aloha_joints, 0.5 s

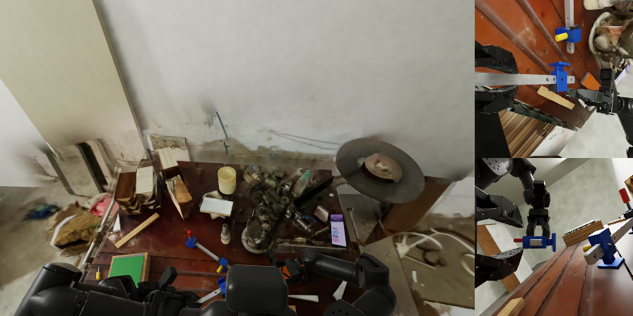R joints -62 -50 101 -103 -151 48 13, 192 50 122, -32 94 -9, -36 -21 -91, 38. L joints -2 125 -69 -146 62 -18 -19, 133 193 101, 12 -75 -65, -77 -48 42, 20. Camera -92 34 1226, 68 4 -74, 7 -100 1
[-0.036, 2.180, -1.213, -2.549, 1.082, -0.315, -0.331, 0.21, -1.075, -0.879, 1.766, -1.790, -2.643, 0.842, 0.228, 0.41]

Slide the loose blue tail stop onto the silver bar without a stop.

[-0.037, 2.170, -1.247, -2.499, 1.126, -0.361, -0.365, 0.00, -1.079, -0.882, 1.764, -1.790, -2.644, 0.845, 0.228, 0.41]
